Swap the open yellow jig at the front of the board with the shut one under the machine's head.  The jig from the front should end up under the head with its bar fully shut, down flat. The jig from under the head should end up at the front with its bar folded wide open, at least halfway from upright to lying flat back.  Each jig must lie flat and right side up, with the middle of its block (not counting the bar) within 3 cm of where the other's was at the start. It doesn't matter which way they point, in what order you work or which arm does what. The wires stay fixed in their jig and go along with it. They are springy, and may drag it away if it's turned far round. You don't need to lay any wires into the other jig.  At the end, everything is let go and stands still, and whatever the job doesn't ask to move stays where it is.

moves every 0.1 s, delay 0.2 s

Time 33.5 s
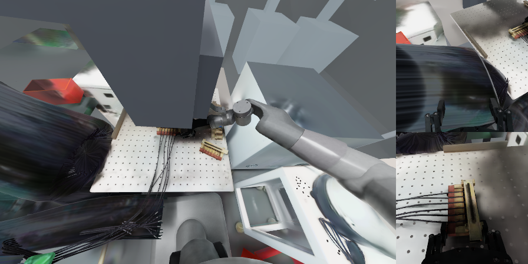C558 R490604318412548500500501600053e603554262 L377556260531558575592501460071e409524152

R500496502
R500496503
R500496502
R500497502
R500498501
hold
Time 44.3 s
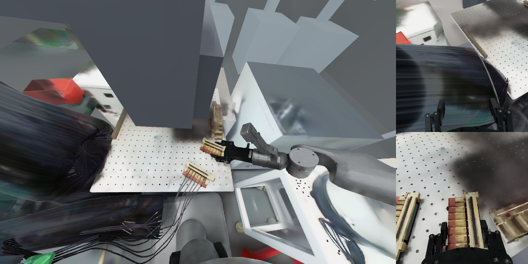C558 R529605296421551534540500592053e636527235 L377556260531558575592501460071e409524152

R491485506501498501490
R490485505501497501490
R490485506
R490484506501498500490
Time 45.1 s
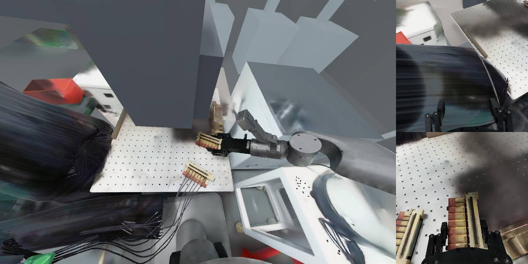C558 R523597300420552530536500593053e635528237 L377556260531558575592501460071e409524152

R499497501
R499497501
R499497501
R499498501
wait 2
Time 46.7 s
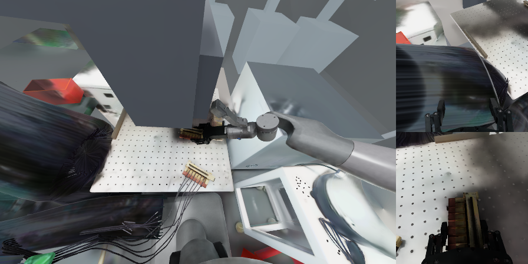C558 R504603313415550514515498599053e620543254 L377556260531558575592501460071e409524152

R457505512498492499490e455513524
R466502508499494499490e464509517
R479501504499496500490e478505510
R492501502e491501504
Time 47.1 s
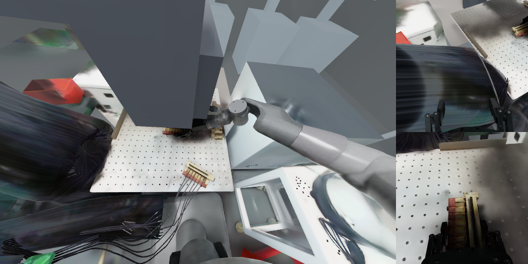C558 R485605318414551501501500600053e602551265 L377556260531558575592501460071e409524152

hold
hold
hold
hold
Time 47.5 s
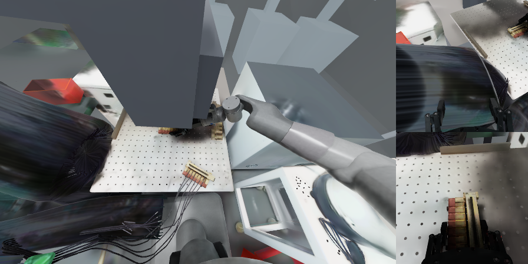C558 R482606319414551499499500600053e597552267 L377556260531558575592501460071e409524152

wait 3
R500505500
R500509500
R501511499
R501511498
R501509498
R500506498500500499518
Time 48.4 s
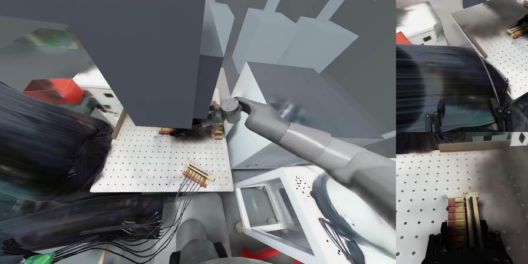C558 R482608320414551499499500600053e596553267 L377556260531558575592501460071e409524152

R500504498500500499518
R500503499500500500515
R501503499
R501503498
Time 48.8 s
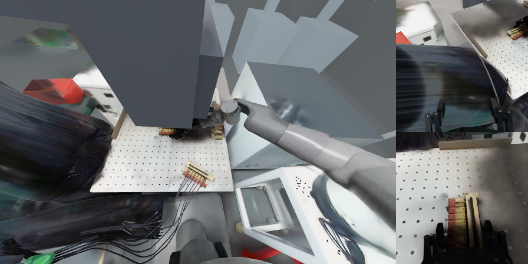C558 R482609320414551499499500600068e595553267 L377556260531558575592501460071e409524152

R501502499
hold
R503495500500500502500
R505489500500500505500
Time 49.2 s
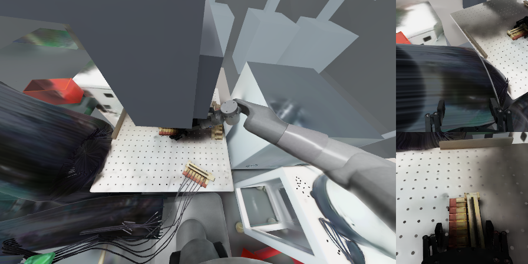C558 R481610319414551499499500600069e596553267 L377556260531558575592501460071e409524152

R506485501500500507500
R506486501500500507500
R505486500500500507500
R504488500499500506500
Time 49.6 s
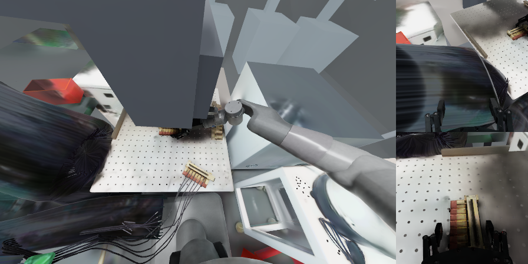C558 R483606319411545499499500600069e598553266 L377556260531558575592501460071e409524152

R503493500499500503500
R501497501
hold
hold
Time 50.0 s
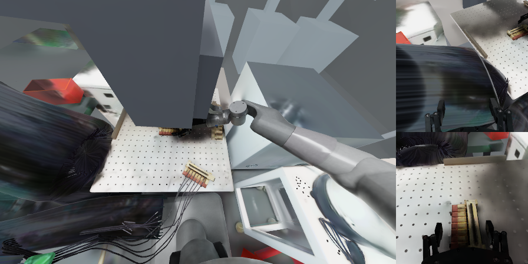C558 R485602319408539498498500600069e600554264 L377556260531558575592501460071e409524152

hold
R502498499501501501500e504500497
R507498495502504502500e514500491
R514497488502508503500e526498483
R519495479501510504500e535495476
R522492472500511505500e538491471
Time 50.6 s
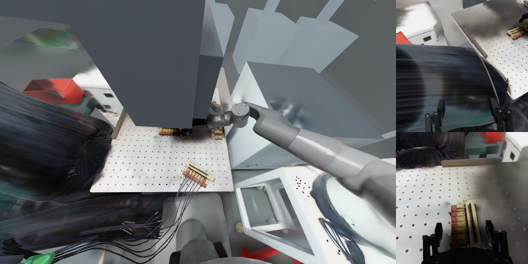C558 R486601319407537504503498600069e604553262 L377556260531558575592501460071e409524152

R523489467500511505500e539487469
R523487464498511504500e536483469
R520487466497510503500e530482473
R515489472497508503500e523484479
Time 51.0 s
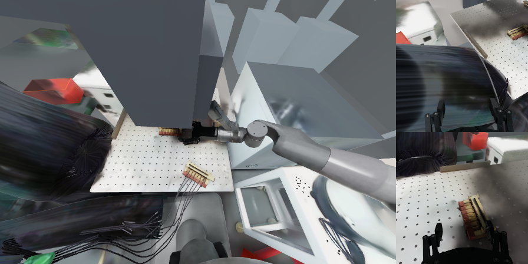C558 R495596309407530521521498598069e618549251 L377556260531558575592501460071e409524152

R509493481497505502500e513489487
R504498491e506495494
R501500497
hold
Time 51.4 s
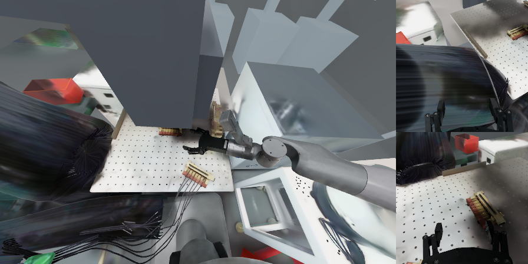C558 R501592300408528529531502595069e627544243 L377556260531558575592501460071e409524152

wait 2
R508506495501502499500e505496494
R528519478502505497500e515487479
R550530454502508496500e525473465
R561528433500510497500e528460459
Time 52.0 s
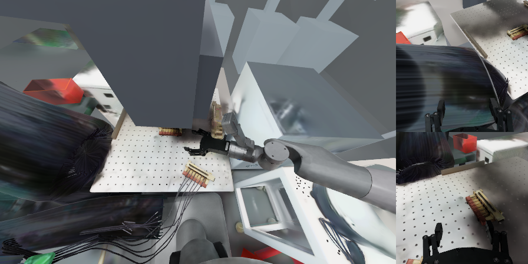C558 R504593298410528532534500594069e629541240 L377556260531558575592501460071e409524152

R558515424498509499500e523452464
R545501431496507500500e516453476
R528497454495504500500e508467487
R511498480497501500500e503486495
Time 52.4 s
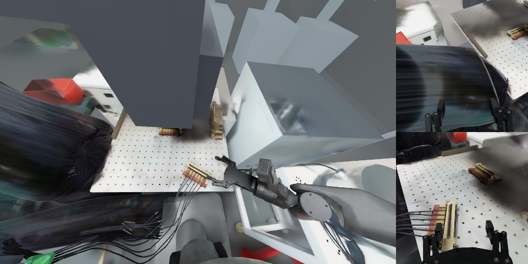C558 R526600273415529545546497589069e638527227 L377556260531558575592501460071e409524152

R502500496
hold
hold
hold
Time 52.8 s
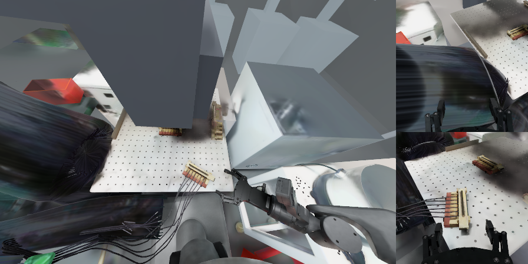C558 R531599265416531546548500588069e640520224 L377556260531558575592501460071e409524152

R498505501500500500495
R496511502500500500495
R496514503500500500495
R496514503500500500495
R496514502500499500495
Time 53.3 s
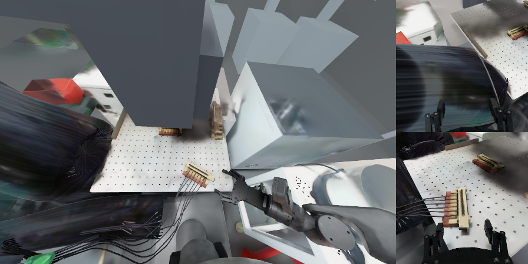C558 R530602266416530546548500588065e639523225 L377556260531558575592501460071e409524152

R495514502500499500495
R497509503501500500495
R494506504501500500495
R491506506500500500495
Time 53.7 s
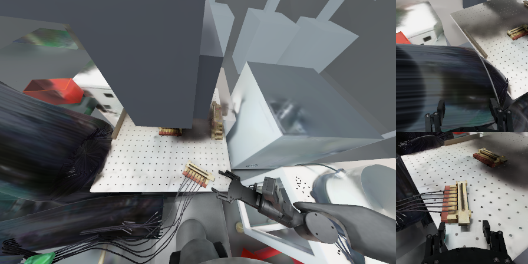C558 R529608266416531545548501588059e638529225 L377556260531558575592501460071e409524152

R491503506500500500495
R494501505501500500495
R497500503501500500495
R499500503500500500495
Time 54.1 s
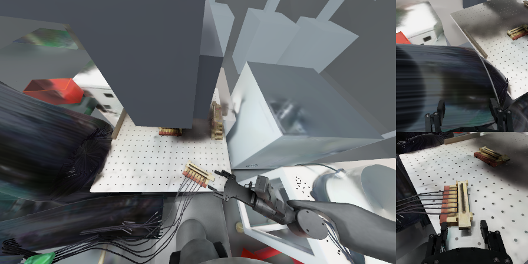C558 R526609268416531545548501588052e637532226 L377556260531558575592501460071e409524152

R500500502500500500495
R500499502501500500495
R500500501501500500495
R500500501500500500495
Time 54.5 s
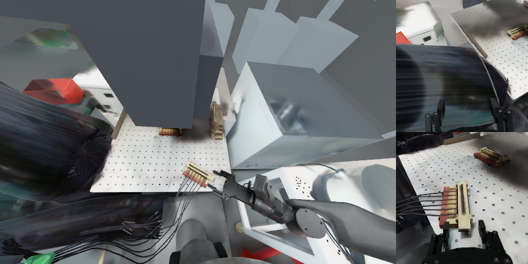C558 R525609268416530545548501588045e637533226 L377556260531558575592501460071e409524152

R500499501500500500495
R500499501500500500495
R500500500500500500495
R500500500500500500495
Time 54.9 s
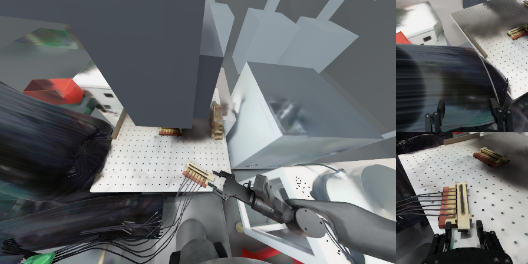C558 R525610268416530545548500588039e637533226 L377556260531558575592501460071e409524152

R500500500500500500495
R500500500500500500495
R500500500500500500495
R500500500500500500495
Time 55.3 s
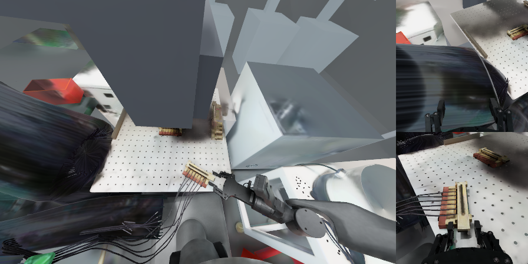C558 R525609268416530545548500588032e637533226 L377556260531558575592501460071e409524152

R500500500500500500495
R500500500500500500495
R500500500500500500495
R500500500500500500495
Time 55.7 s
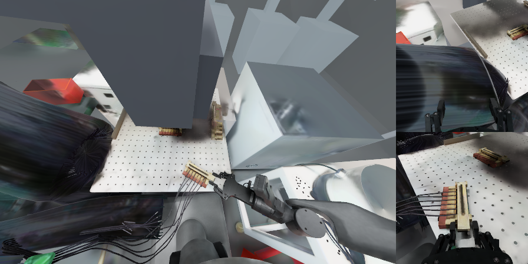C558 R525609268416530545548500588026e637533226 L377556260531558575592501460071e409524152

R500500500500500500495
R500500500500500500495
R500500500500500500495
R500500500500500500495
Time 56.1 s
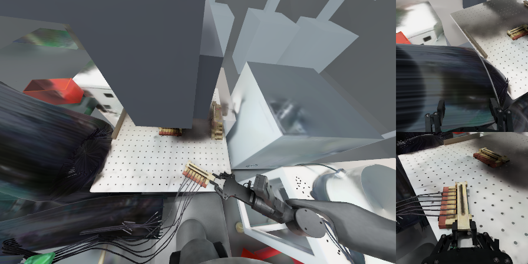C558 R525609268416530545548500588019e637533226 L377556260531558575592501460071e409524152

R500500500500500500495
R500500500500500500495
R500494500501500502509
R499488500503500505500
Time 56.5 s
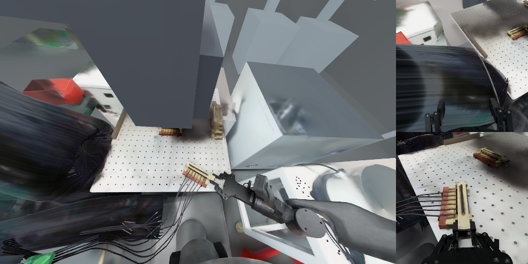C558 R525609268416530545548500588018e637533226 L377556260531558575592501460071e409524152

R499485500504500506500
R500487500503500506500
R500488499502500505500
R499489500502500505500
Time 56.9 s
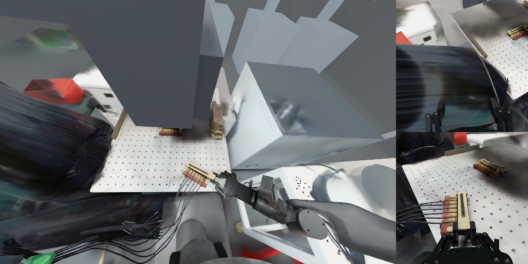C558 R525604269414522547548500588018e637533226 L377556260531558575592501460071e409524152

R498487501503500506500
R497487501503500506500
R496487501503500506500
R496488501503500505500
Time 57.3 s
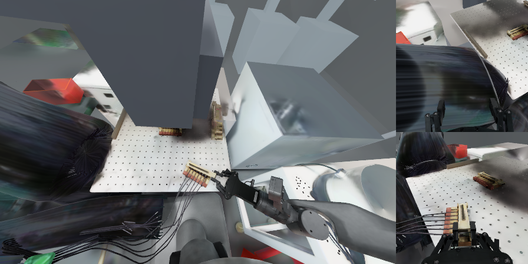C558 R524599269413513547548500588018e637533225 L377556260531558575592501460071e409524152

R496489502503500505500
R494488502503500506500
R493488503503500506500
R493487503503500506500
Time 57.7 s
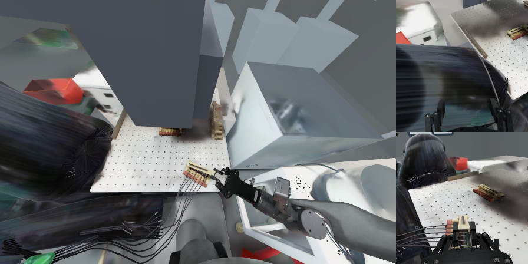C558 R523593270412504547547500588018e636535226 L377556260531558575592501460071e409524152

R494489503503500506500
R493489504503500506500
R492489505503500506500
R491488505503500506500
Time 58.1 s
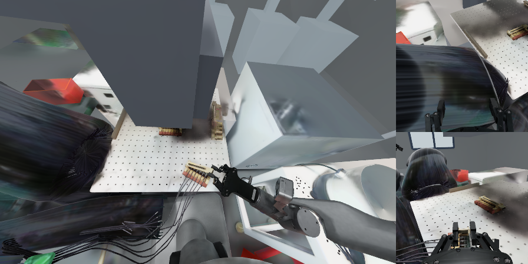C558 R520589271412495547547500588018e635538226 L377556260531558575592501460071e409524152

R491489505503500506500
R492490505503500506500
R491491505503500506500
R489491506504500506500
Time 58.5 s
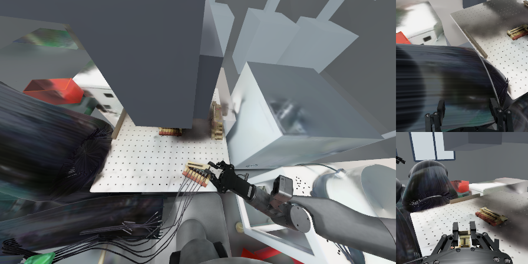C558 R517584273413486547547501588018e633542227 L377556260531558575592501460071e409524152

R489491506504501506500
R489492507503501506500
R490493505503500506500
R489494506499500498500
